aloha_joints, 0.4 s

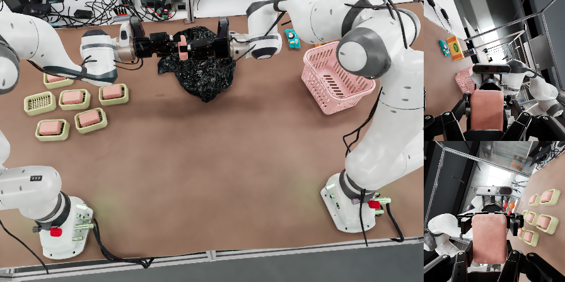R joints 15 28 19 -111 110 116 -75, 495 41 292, -3 100 1, 36 2 -93, 54. L joints 1 25 -29 -117 -103 115 73, 526 46 305, 3 -100 1, -33 0 94, 82. Camera -288 -18 1116, 45 -2 -90, -8 -100 -2
[0.025, 0.432, -0.514, -2.041, -1.805, 2.011, 1.265, 0.90, 0.256, 0.486, 0.333, -1.940, 1.915, 2.016, -1.314, 0.60]

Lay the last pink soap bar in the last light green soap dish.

[0.024, 0.419, -0.511, -2.051, -1.805, 2.010, 1.264, 0.89, 0.254, 0.473, 0.332, -1.950, 1.913, 2.017, -1.303, 0.15]
